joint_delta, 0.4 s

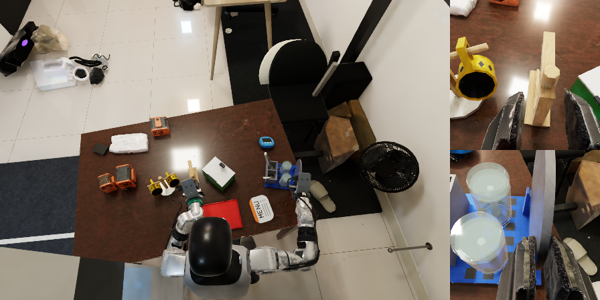R joints -8 -56 -8 4 56 28 -2, 332 -364 96, 86 -15 -48, -18 -98 0, 6. L joints -26 14 -15 -39 -55 56 74, 324 117 138, 90 20 -39, 22 -98 0, 34. Camera -32 -31 1135, 46 0 -89, -3 -100 -1

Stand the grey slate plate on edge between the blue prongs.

R492524525532470466513494 L500500500500500500500502
